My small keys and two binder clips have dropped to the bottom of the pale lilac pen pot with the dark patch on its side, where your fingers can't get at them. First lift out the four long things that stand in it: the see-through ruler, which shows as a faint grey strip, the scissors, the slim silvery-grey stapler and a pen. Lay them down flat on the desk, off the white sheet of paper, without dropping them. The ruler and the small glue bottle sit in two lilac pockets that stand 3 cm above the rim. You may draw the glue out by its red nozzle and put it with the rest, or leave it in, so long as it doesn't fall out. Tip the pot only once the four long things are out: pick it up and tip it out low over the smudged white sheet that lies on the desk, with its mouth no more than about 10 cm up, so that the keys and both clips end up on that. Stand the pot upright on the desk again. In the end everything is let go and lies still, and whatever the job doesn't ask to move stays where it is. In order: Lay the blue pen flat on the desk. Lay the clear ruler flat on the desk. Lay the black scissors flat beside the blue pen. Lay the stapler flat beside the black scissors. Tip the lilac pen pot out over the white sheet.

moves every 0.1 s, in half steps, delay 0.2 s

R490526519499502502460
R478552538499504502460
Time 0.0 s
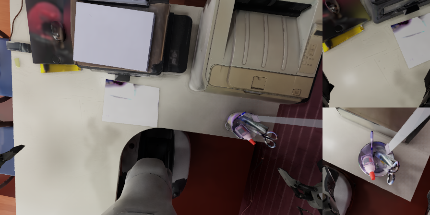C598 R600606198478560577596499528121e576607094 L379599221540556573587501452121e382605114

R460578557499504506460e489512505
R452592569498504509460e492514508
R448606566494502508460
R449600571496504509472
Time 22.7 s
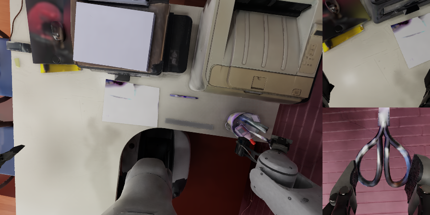C598 R607628197563577500510492599062e577507169 L379599221540556573587501452121e382605114

R512418506507500496490e481462420
R514432505505500497490e486474431
R509462504
R503486503
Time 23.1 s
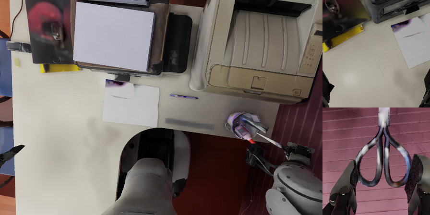C598 R609612197565576502510489599062e573499156 L379599221540556573587501452121e382605114

hold
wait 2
R480510519501500512490
R460524538500500527490
R440548553503500540490
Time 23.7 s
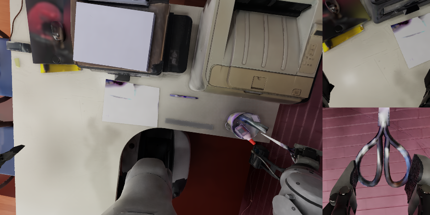C598 R608611198563578502510489599062e574499154 L379599221540556573587501452121e382605114

R428570552505502548490
R422584543504502552490
R420590537504502552490
R422594535504502552490
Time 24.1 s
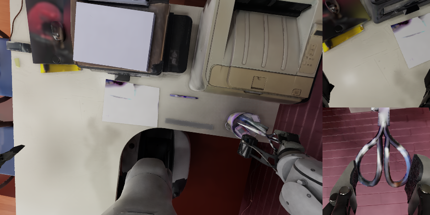C598 R594624209535594505514490599062e583505157 L379599221540556573587501452121e382605114

R423596532504502552490
R424598528502502553490e575602523
R424598526502502553490e569612521
R422598526502504553490
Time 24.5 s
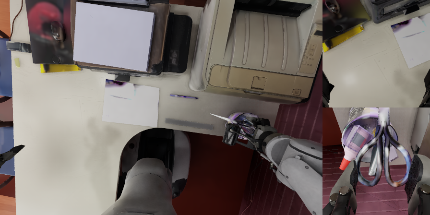C598 R577643216498600508517493598062e596521162 L379599221540556573587501452121e382605114

R423598524502504553490
R427600523502504551490
R431600520501504549490
R449592512500502537490e498598544
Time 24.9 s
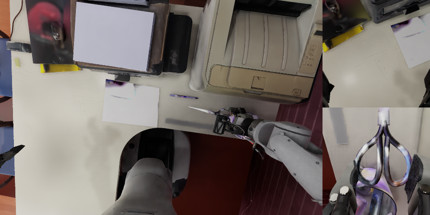C598 R560661223459591512520497598062e604542169 L379599221540556573587501452121e382605114

R466586506500500525490e490588537
R482574502499500513490
R495568495
R497550497
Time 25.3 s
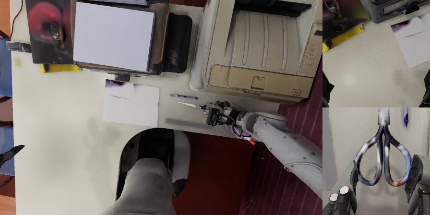C598 R552678226442580513521500598062e603558177 L379599221540556573587501452121e382605114

R499536496
R500518500
R500506500
Re504506493
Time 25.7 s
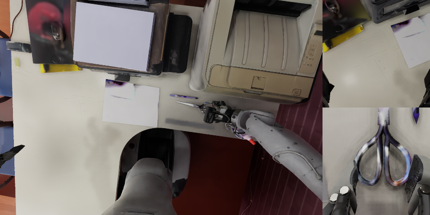C598 R552685225442581512521501598062e601564181 L379599221540556573587501452121e382605114

Re504506493
hold
hold
hold
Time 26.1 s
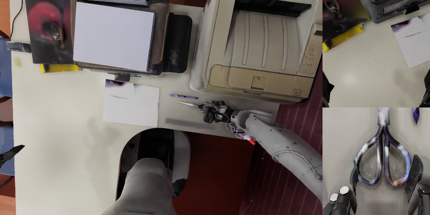C598 R551685226442580512521500598062e601565181 L379599221540556573587501452121e382605114

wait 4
R500500500500500500518
R500500500500500500518
R500500500500500500515
hold
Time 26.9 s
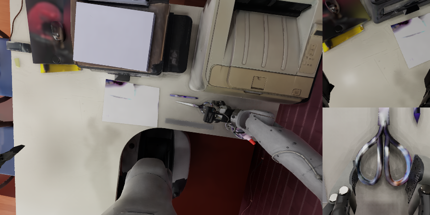C598 R552685226442580512521500598076e601565180 L379599221540556573587501452121e382605114

R506472499
R514442497
R517420486503498493500
R516412474500496484500
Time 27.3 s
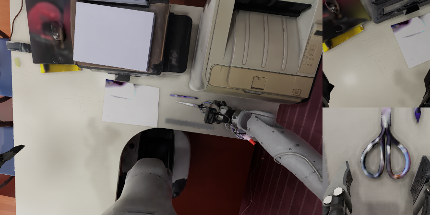C598 R553680225442581511520501598079e604561176 L379599221540556573587501452121e382605114

R504428446499490469500e539462411
R496446429502486456500e530478419
R489452416502484454500
R494454413502482454500
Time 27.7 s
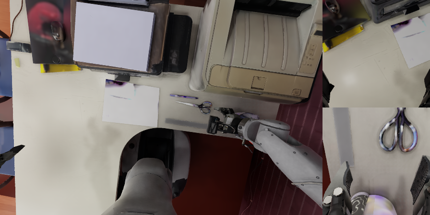C598 R557668213464593507513498599079e610553162 L379599221540556573587501452121e382605114

R528444428508486463500e526528391
R558434441514490470500e522506364
R570432482523500493500
R602424499526500498500e446310447
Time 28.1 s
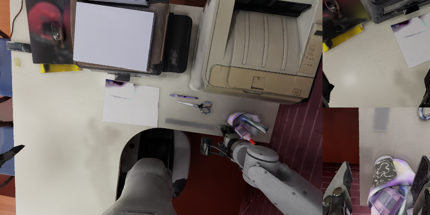C598 R563659198491599507502493600079e611546148 L379599221540556573587501452121e382605114

R639418507528504498500e425300442
R654420509528508498500e422346438
R621440507520508497500
R583460503512504499500
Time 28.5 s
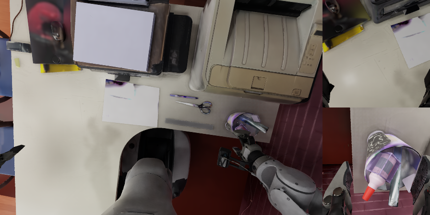C598 R582645199488596525502475597079e605526137 L379599221540556573587501452121e382605114

R542480503506502501500
R517492502
hold
hold
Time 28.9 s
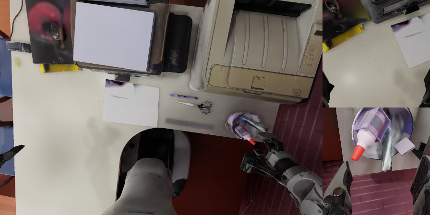C598 R592641199488595530504470595079e599518132 L379599221540556573587501452121e382605114

R519504502503504487461
R540510505504506474461
R556518503502508463474
R565522507502510456493
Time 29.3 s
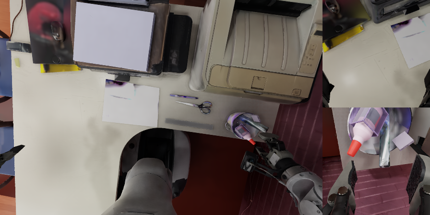C598 R597641200499595533503467595048e600518134 L379599221540556573587501452121e382605114

R551532509503508462500e520526549
R539540509503506469500e526540551
R518554508498504484500
R498562517
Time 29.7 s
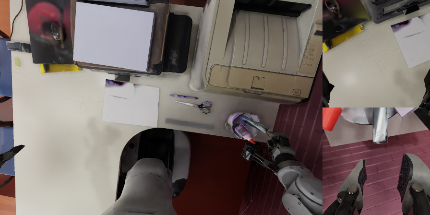C598 R611646203530589534499464593041e604524139 L379599221540556573587501452121e382605114

R493554516
R494544512e519546518
R495524505e508522515
R498510500
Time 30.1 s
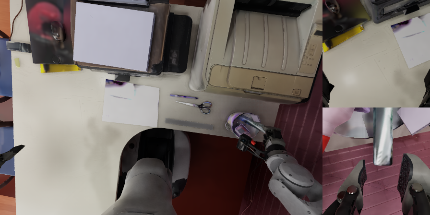C598 R611656206531589534499464593041e609534144 L379599221540556573587501452121e382605114

hold
hold
hold
hold
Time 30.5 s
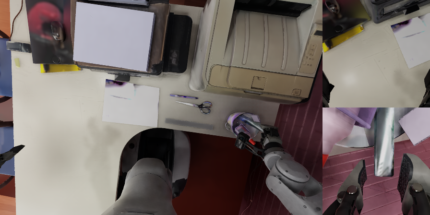C598 R610657206530589534500465594041e610536145 L379599221540556573587501452121e382605114

R500500500500500498460
R500498500500500498460
R498500499500500500473
R498500499500500500478
R498500499500500500478
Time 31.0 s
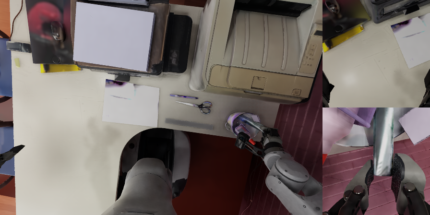C598 R611657206531589534499465594023e609535145 L379599221540556573587501452121e382605114

R500498500500500500477
R502482491497500497490
R504464483496500493490
R510436479495502487490
R513418478492502485490
R513404487492502483490e439404504
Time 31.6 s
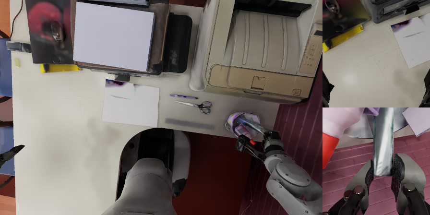C598 R611651202535589530499468595023e605528145 L379599221540556573587501452121e382605114

R513400493494502481490e431408502
R512398506493500479490
R511398514491502479490
R510408524494500481490
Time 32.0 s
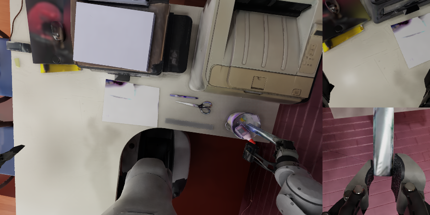C598 R612633199545586523498476597023e595513145 L379599221540556573587501452121e382605114

R506422527496500484490e449458500
R506456517500500492490e468474503
R507480511
R503494503
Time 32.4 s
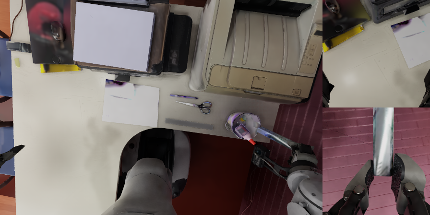C598 R613619202553582519497480598023e587505143 L379599221540556573587501452121e382605114

R503496503
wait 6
R471518507497502513490
R442536514492502529490
R412554520490502545490
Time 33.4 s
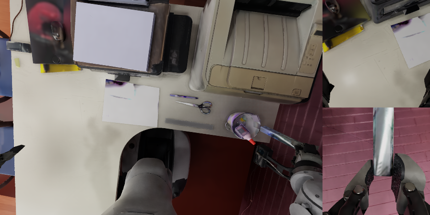C598 R612619203551584518498480598023e587505144 L379599221540556573587501452121e382605114

R399564526490504554490
R391570527490504556490
R389572524490504554490
R388576520492504553490
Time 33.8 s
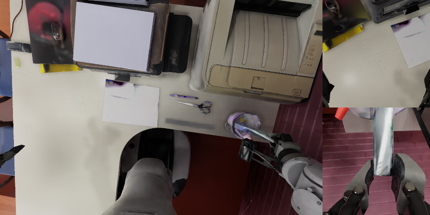C598 R592631208518598511506488599023e593512149 L379599221540556573587501452121e382605114

R389578518493504551490
R388580512495506548490
R388582512497506548490
R391582507498506546490
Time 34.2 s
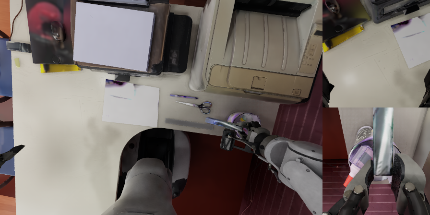C598 R569646213482598508512495599023e602527159 L379599221540556573587501452121e382605114

R392584505500506543490
R391584501500506543490e509600549
R393584498499506541490e498602552
R411580496499504533490
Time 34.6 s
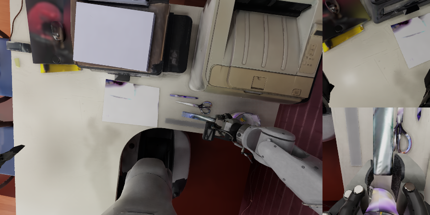C598 R546661217452587511517497599023e605544169 L379599221540556573587501452121e382605114

R428578492498502525490
R461574491497500515490
R483572490
R496556493e491546512
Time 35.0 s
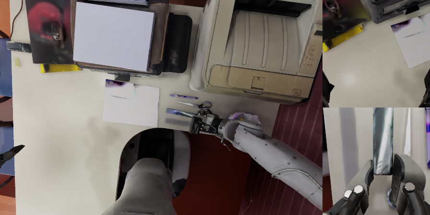C598 R531676218437576513520499598023e602560178 L379599221540556573587501452121e382605114

R496540493e495536503
R499520496
R497506497
R496500499
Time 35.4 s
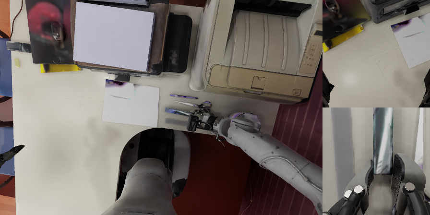C598 R531684217437576512519500598023e600566182 L379599221540556573587501452121e382605114

R497500497
R497500497
hold
hold
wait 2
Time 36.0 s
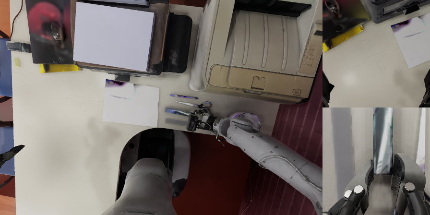C598 R531684217437576512519500598023e600567182 L379599221540556573587501452121e382605114

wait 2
R500500500500500500521
R500500500500500500521
R502500500500500500516
hold
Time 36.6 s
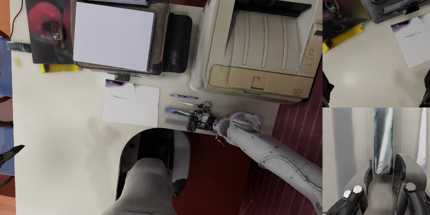C598 R531684217436576512519500598039e600567181 L379599221540556573587501452121e382605114

R510470498
R518440496
R535418502506494492500
R548410503510488483500
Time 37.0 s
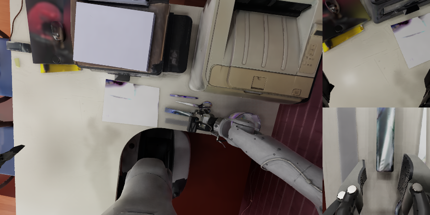C598 R532678216436576511519501598042e603563177 L379599221540556573587501452121e382605114

R558426509518478473500e535462422
R565446514523468466500e529478432
R567456513524468464500
R565456514524466464500
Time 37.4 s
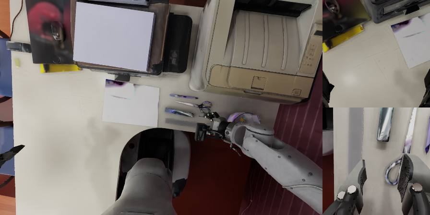C598 R544665215450586509500489599042e609554165 L379599221540556573587501452121e382605114

R563458508522466462500
R566460511524466462500
R563460508524466464500e513506442
R565460507522466464500
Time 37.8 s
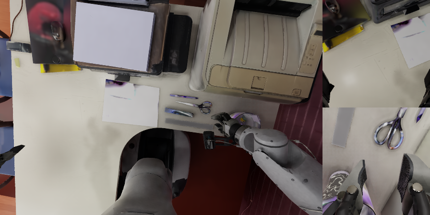C598 R558657217474595514468477592042e612552154 L379599221540556573587501452121e382605114

R564462503522464464500
R566462501523464466500
R566464491520462473500
R581460485521454468500e459328501
